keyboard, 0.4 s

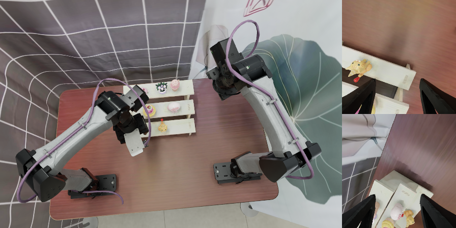R 162 664 341, -3 94 34, 50 31 -81, 55. L -137 754 173, 15 98 -16, -91 7 -41, 54. Camera 941, -1 95 32, 100 1 0

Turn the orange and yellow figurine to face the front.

R> x1 L> x1
